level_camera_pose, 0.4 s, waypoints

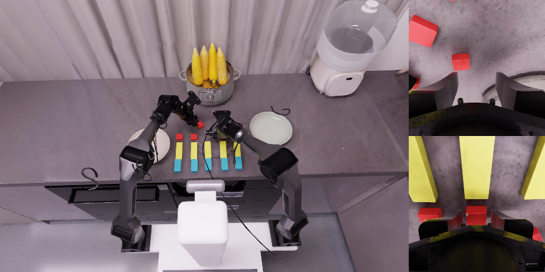R 60 893 602, -1 90 44, -100 -1 -1, 42. L -80 846 673, 33 87 36, -57 -12 81, 52. Camera 913, -2 83 56, 100 3 0
R515723400499590544400499499042 L480711418533587536443488581052

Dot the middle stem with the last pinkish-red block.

R518717400501591542400502499042 L482707416536586536443489582052
